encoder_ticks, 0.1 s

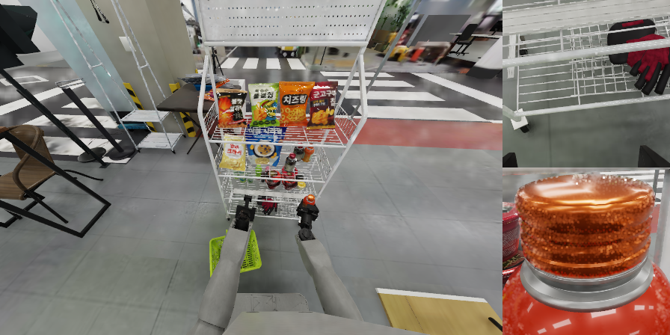R joints 8 -5 7 79 -5 18 -26, 586 -280 -315, 94 -35 -2, -35 -94 0, 64. L joints -6 1 -15 -92 -1 40 -6, 564 92 -345, 72 -7 -69, -17 -98 -8, 61. Torso joints -450. Base. Camera 159 61 451, 68 0 -73, 0 -100 0
2137,1986,2128,2951,1987,2251,1748,64,1980,2061,1883,1001,2037,2502,1975,61,-450,0,0,2048

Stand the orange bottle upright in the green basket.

2129,1986,2131,2908,1994,2306,1749,24,1983,2056,1864,1013,2043,2498,1964,62,-450,0,0,2048
